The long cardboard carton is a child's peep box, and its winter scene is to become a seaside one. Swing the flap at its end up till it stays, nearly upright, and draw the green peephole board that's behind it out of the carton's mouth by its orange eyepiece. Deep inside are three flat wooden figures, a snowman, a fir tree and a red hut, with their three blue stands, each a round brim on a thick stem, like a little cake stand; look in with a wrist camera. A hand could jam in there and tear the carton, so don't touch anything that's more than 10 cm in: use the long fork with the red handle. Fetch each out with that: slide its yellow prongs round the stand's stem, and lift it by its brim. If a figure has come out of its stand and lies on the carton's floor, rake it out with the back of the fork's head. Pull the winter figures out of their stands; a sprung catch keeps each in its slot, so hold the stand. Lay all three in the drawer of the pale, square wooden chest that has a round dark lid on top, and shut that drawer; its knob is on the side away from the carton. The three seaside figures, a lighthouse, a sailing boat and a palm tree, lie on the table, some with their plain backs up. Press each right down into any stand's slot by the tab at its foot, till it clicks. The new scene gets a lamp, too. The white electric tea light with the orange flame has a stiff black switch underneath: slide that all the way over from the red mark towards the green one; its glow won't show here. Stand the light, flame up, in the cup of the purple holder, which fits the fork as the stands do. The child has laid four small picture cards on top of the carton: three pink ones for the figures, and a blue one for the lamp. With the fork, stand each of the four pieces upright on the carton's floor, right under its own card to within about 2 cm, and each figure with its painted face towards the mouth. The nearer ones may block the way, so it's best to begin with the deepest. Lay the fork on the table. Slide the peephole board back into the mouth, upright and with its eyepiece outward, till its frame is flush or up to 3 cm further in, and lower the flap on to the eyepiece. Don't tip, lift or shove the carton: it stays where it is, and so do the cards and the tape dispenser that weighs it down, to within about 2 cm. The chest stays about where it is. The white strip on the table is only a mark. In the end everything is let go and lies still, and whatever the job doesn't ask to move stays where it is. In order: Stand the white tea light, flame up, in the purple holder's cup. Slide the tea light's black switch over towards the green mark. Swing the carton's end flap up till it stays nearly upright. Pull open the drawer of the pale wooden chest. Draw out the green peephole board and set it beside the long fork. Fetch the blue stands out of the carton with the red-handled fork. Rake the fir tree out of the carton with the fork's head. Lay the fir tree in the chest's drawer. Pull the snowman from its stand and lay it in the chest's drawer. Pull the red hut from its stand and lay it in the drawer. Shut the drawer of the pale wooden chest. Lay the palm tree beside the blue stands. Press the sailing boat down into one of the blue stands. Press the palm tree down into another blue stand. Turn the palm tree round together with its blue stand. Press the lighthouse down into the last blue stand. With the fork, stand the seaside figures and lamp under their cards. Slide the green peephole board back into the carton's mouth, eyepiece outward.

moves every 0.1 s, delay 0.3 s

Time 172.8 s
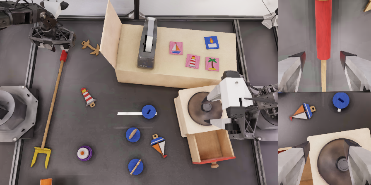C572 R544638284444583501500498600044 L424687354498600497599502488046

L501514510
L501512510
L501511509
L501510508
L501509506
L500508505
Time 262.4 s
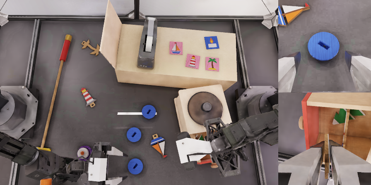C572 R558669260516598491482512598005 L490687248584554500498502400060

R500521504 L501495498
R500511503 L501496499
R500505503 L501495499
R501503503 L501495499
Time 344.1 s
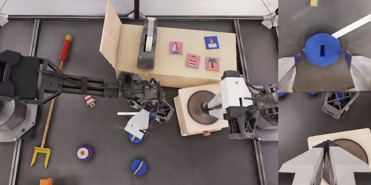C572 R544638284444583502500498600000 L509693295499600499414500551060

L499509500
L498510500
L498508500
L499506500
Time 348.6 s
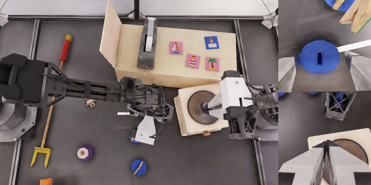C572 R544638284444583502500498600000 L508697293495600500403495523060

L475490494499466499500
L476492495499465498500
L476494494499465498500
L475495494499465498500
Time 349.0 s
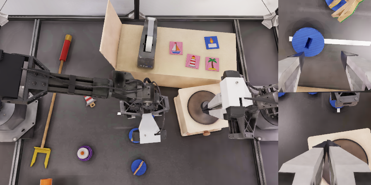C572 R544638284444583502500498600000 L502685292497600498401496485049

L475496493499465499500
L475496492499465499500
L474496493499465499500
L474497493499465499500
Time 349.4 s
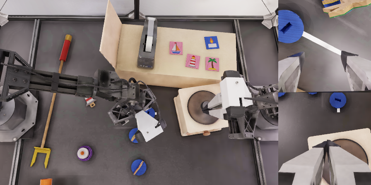C572 R544638284444583502500498600000 L494685292498600497415497448049

L474497494499465498500
L474497494499465498500
L474497496499465499500
L473497496499466499500
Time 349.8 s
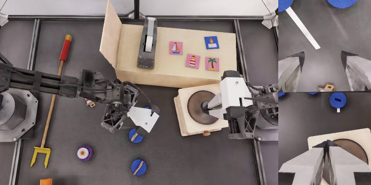C572 R544638284444583502500498600000 L483685290499600496452496412049

L473498497498466499500
L473498498498465499500
L473498500498465500500
L473498501498465500500
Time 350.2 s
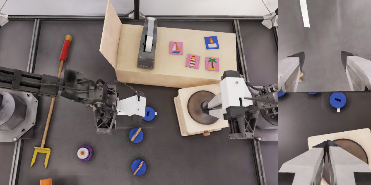C572 R544638284444583502500498600000 L475685290501600496491496401049

L474499503497465500500
L475500506497464500500
L476500508497464501500
L477500510497464502500
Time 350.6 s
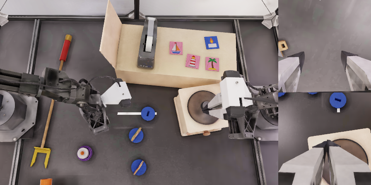C572 R544638284444583502500498600000 L464684289504600494540493409049

L479499511496464502500
L480500512496464502500
L481501514496464502500
L483501515496464502500
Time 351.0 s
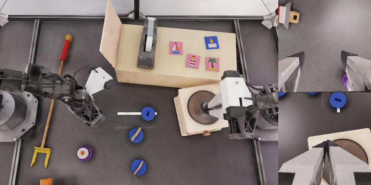C572 R544638284444583502500498600000 L456683291506600493577491436049

L486500517495464503500
L489499519495464504500
L490500522495464505500
L492500524495465505500
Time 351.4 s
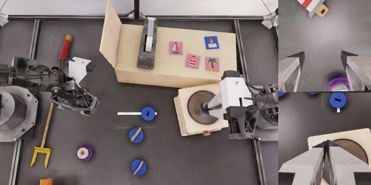C572 R544638284444583502500498600000 L450682295508599490597490477049

L495500528494465505500
L497500532493464505500
L503517525495472504500
L506535516496480504500
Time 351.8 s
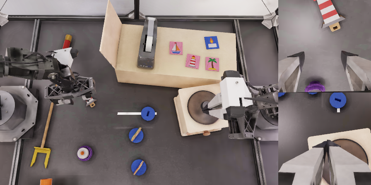C572 R544638284444583502500498600000 L448681302508599488597494522049

L506529507498491502500
L500517502499496502500
L497509500499498502500
L496507500
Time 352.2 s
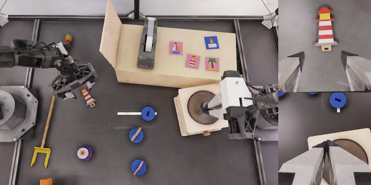C572 R544638284444583502500498600000 L449685310509598485587500550049

L496506500
L496506500
L496506500
L495505500
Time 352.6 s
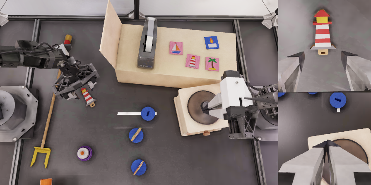C572 R544638284444583502500498600000 L450688310510598485585500553049

L496505500
L496505500
L496506500
L496505500
L496505500
L496505500
L496505500
L496505500
L496505500
L497504500
L498503500
L499502500
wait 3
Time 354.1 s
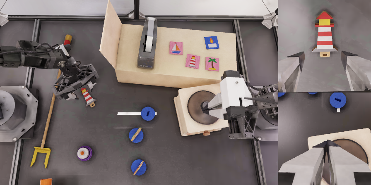C572 R544638284444583502500498600000 L449689310508598484585501553049

L500506499
L502511498
L503515496500499501500
L504516495
L504515494
L502513494
L502508495
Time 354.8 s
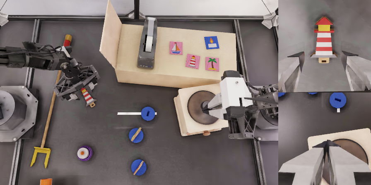C572 R544638284444583502500498600000 L449693310508598484584502555049

L501507496
L500508496
L500507496
L501507497
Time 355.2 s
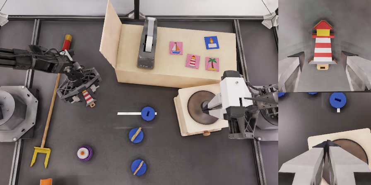C572 R544638284444583502500498600000 L450696310508599485583502556049

L501507497
L501507497
L500506496
L498505495
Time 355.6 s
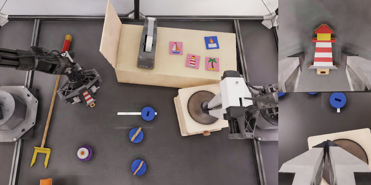C572 R544638284444583502500498600000 L450699310508598485583502556049

L498504496500502501460
L498504496500502501460
L498504496500502501464
L497503496500502501477
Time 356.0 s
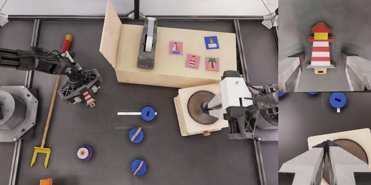C572 R544638284444583502500498600000 L451699310510598485583501556042

L497503496500502501477
L498503497500501501477
L497504497
L498503497
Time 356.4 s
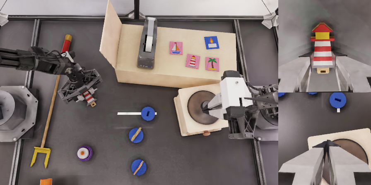C572 R544638284444583502500498600000 L451699310510598485583501556024

L498503497
L498503497
L498503497
L498503497
L498503497
L497504496
L500486496503506499490
L504467495506510496490
L512468493511518491490
L520478492514524486490
L524488491516527483490
L524491491516527482490
L524491489516527482490
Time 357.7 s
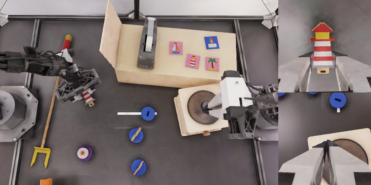C572 R544638284444583502500498600000 L451693309511599489587495549024

L525491488516527481490
L526490487516527481490
L525489487516526480490
L526487487517526480490
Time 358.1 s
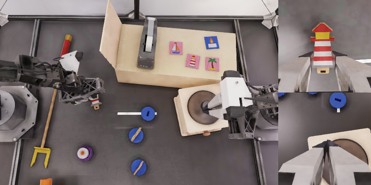C572 R544638284444583502500498600000 L460690306532595502594468513024

L526487487518525480490
L527486487520526480490
L528486485522527480490
L529487486523526481490
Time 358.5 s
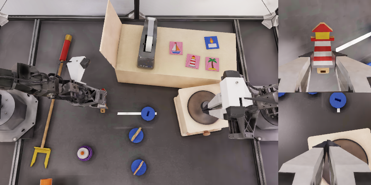C572 R544638284444583502500498600000 L468687303553584506583449478024

L531485486523524480490
L532485488524524480490
L533485487525525481490
L537484487526525481490
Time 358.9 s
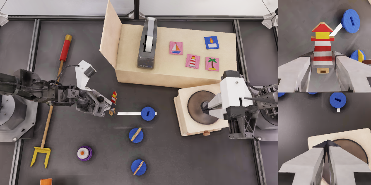C572 R544638284444583502500498600000 L478683300573568506557443441024

L541482487526524479490
L543482489525524478490
L543482492525523478490
L542481494524524478490
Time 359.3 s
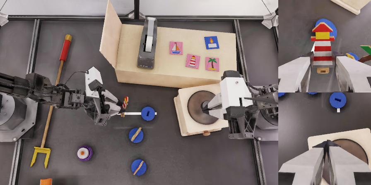C572 R544638284444583502500498600000 L489680296586551499525456413024

L540482495524525478490
L532499498520521481490
L524516500516517484490
L514513499509510490490
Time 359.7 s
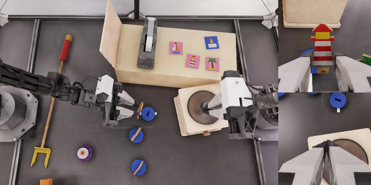C572 R544638284444583502500498600000 L502677293594532484490482402024

L509501499504505494490
L506493498502502496490
L505491499501501496490
L504491499501501496490
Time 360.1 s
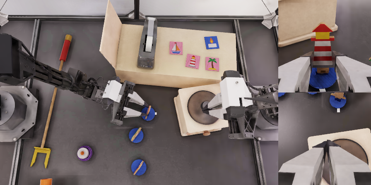C572 R544638284444583502500498600000 L509682293593523472471500404024

L504491499501500497490
L505491500501500497490
L504491499501500497490
L504491500501500497490
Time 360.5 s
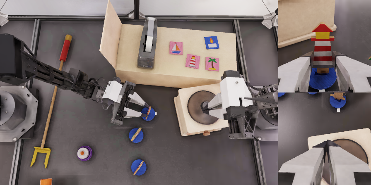C572 R544638284444583502500498600000 L509683293593522471470500405024

L504490500501501497490
L504490499501501497490
L505490500501500496490
L505490500501500496490
L505490500501500497490
L505490500501500497490
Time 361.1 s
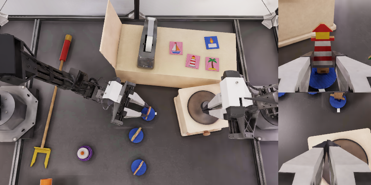C572 R544638284444583502500498600000 L509683293593523470470500405024

L505491500501500497490
L505489500501500496490
L505490499501500496490
L505490499501500497490
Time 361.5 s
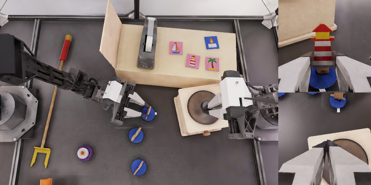C572 R544638284444583502500498600000 L509683293593523471470500405024

L505489499501501496490
L505490499501501496490
L505490499501501496490
L505490499501500497490
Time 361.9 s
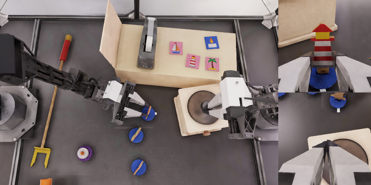C572 R544638284444583502500498600000 L509683293593523471470500404024

L505490500501500497490
L505491499501500497490
L505489499501500496490
L505490499501501497490
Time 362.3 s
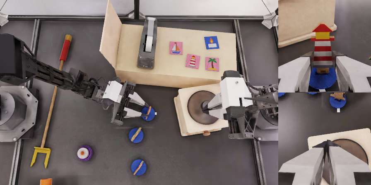C572 R544638284444583502500498600000 L509683293593523471470500405024

L505492499501501496490
L506495499501501496490
L507498501501500497490
L507499503501500497490
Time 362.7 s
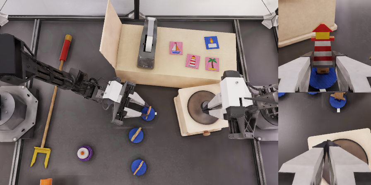C572 R544638284444583502500498600000 L509683293593523471470501405024

L505498502
L505493501501500497490
L505491501501500496490
L505490500501500496490
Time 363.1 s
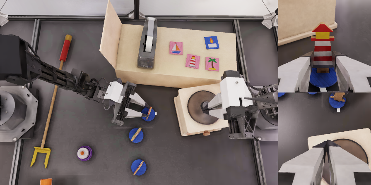C572 R544638284444583502500498600000 L509685293593523470470500405024

L505491501501500497490
L505491501501500497490
L505491500501500497490
L505490501501500496490
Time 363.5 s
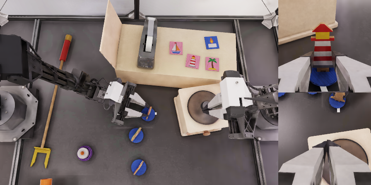C572 R544638284444583502500498600000 L509685293593523471470500405024

L505491500501500497490
L505491500501500497490
L505491501501500497490
L505491500501500497490
L505490500501500496490
L505490500501501496490
L505491500501500497490
L505491500501500497490
L505491500501500497490
L505490500501500497490
L504491500501500497490
L505490500501500496490
L505489500501500496490
L504491499501501497490
L505491499501501497490
L504491500501500497490
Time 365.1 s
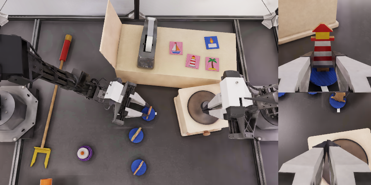C572 R544638284444583502500498600000 L510686294593523471470500405024

L505490500501500497490
L505490500501500497490
L505492500501500497490
L506494499501500496490
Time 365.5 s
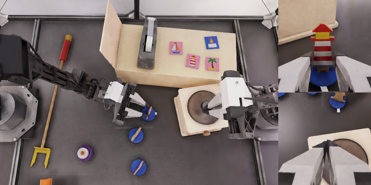C572 R544638284444583502500498600000 L510686293593523471470500405024

L506496499501500496490
L506496498501501496490
L505498498501501497490
L504498498
